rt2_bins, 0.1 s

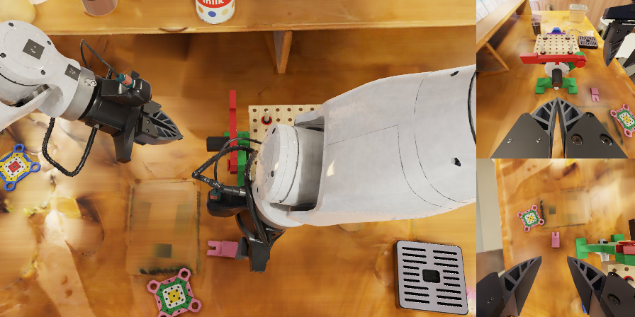R 265 18 146, 2 26 -97, 99 -12 -1, 45. L 424 130 158, -2 -69 -72, -100 1 1, 6. Camera 94 39 784, 42 -1 -91, -4 -100 0

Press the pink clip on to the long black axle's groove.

0 128 128 123 128 128 128 125 128 128 128 128 128 128 240
